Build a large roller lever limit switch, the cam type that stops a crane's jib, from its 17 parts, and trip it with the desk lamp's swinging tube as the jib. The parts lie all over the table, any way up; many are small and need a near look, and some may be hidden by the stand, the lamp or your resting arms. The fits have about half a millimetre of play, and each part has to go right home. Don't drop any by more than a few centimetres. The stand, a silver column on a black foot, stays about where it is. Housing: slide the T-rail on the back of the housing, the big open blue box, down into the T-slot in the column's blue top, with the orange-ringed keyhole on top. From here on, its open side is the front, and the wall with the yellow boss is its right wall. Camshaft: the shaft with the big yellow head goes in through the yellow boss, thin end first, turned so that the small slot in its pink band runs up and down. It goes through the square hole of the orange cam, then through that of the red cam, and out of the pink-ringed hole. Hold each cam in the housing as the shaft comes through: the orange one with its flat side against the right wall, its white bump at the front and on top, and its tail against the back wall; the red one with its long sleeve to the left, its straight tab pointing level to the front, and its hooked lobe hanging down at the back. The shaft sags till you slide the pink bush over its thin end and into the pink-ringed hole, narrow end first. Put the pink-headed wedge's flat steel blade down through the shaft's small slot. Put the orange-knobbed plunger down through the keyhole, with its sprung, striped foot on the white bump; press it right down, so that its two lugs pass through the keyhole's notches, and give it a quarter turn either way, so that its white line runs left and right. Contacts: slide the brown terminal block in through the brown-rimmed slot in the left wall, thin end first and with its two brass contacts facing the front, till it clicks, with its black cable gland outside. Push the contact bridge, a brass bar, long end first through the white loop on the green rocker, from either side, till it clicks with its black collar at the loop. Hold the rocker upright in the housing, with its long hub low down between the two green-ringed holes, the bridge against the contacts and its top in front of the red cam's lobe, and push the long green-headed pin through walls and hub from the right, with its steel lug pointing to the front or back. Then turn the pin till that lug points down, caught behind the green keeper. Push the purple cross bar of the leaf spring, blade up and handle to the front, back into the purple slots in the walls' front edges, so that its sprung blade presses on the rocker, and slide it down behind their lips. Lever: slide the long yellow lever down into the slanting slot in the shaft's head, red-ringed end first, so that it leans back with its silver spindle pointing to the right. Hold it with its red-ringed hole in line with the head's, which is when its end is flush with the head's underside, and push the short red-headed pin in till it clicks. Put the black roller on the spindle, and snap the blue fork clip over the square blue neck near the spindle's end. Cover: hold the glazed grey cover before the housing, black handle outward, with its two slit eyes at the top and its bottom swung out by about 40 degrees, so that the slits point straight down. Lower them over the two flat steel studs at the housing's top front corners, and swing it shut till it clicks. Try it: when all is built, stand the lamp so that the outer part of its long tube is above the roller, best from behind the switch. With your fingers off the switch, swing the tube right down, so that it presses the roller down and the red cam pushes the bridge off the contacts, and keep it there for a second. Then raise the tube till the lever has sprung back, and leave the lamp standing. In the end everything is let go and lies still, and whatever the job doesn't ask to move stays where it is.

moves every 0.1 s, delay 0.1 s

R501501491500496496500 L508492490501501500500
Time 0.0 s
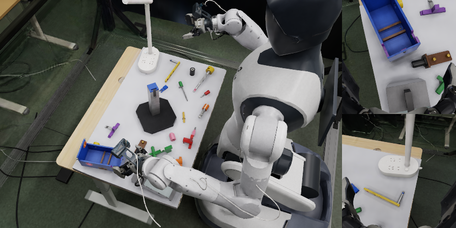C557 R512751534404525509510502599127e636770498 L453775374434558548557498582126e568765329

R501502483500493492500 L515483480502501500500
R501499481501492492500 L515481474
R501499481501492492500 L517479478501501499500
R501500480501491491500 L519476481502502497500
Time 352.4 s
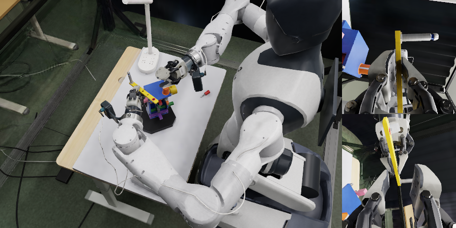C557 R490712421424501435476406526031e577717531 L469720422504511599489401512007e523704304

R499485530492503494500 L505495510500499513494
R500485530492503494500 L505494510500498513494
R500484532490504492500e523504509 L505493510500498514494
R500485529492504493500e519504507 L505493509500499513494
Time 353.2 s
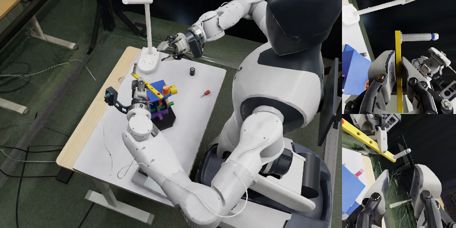C557 R490702445419503441460424551031e594717538 L473716430494511599527404512007e523703304

R499484533491504492500 L505494510500498514494
R498483532492504494500 L505494509500499513494
R499490517496503498500 L506493511500499515494
R499495506 L507492514500498518494
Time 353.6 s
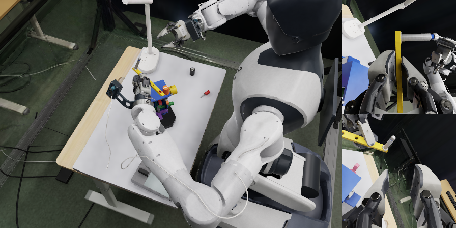C557 R489697455417505444455433560031e600716540 L473714433488510599545412514007e523703304

R500498501 L509491516501498519494
L509492516501498519494e496508505
L509492515500498519494e495509505
L508491515501498519494
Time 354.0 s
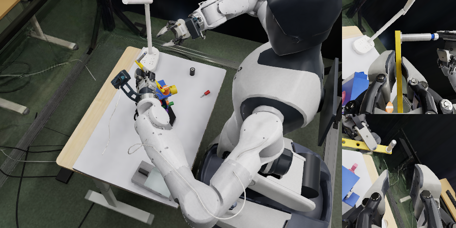C557 R489697455417505444456433560031e600716540 L476711438482506598568428516007e521705305

L506494510501499511494
L506496509500499509494
L504496509500498512494
L506494510501499512494
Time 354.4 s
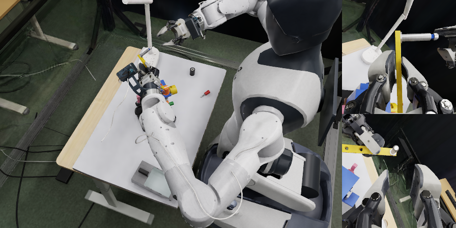C557 R489697455417505444456433560031e600716540 L477709441479502598578440518007e520706306

L504497506501500506494
L503497505500500505494
L503497506500499507494
L504496507500499508494
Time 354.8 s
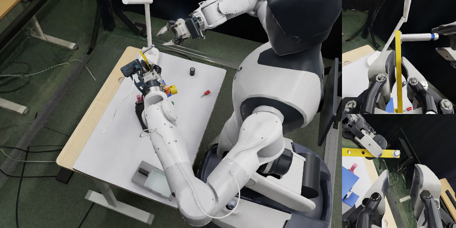C557 R489697456417504444456433560031e600716540 L478707444478499597585450519007e519707308

L505497507500499508494
L504496507501499508494
L503497505501500505494
L502499502
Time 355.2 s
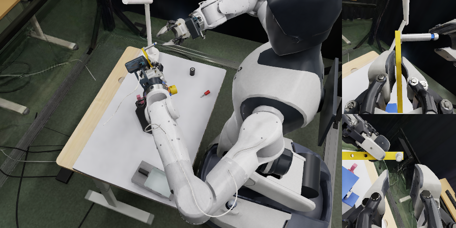C557 R489697456417504444456433560031e600716540 L479706446477497597589459520007e518707309

hold
hold
R495501495500499500495
R490501492500499500495
R490502491
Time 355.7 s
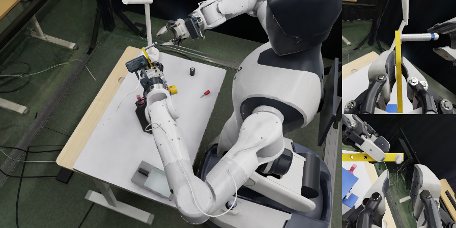C557 R488697455417504444456433560029e599716540 L479706446477497597589459520007e518707309

R491502493
R492502494
R492502495
R495502497
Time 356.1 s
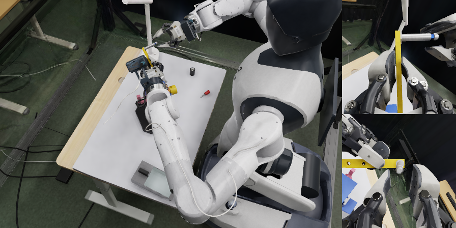C557 R485697452418504444456433560027e594716538 L479706446477497597589459520007e518707309

R495502497
R494501496
R495502496
R497501497
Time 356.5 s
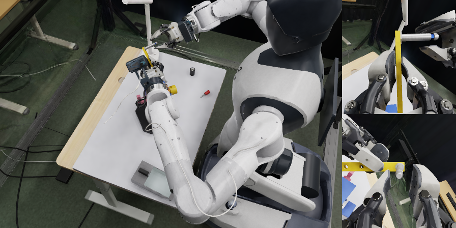C557 R483697451418504444456433560027e592716538 L479706446477497597589459520007e518707309

R497502498
R498501498
R499501499
R500501499500500500473
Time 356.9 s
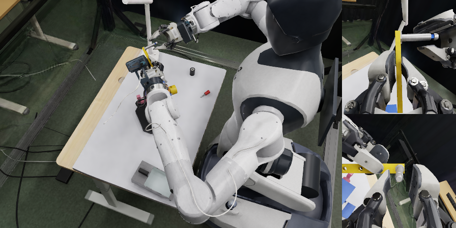C557 R482697450418504444456433560027e591716537 L479706446477497597589459520007e518707309

R500502499500500500473
R500502499500499500485
R499501500500500500491
R499501500500500499491
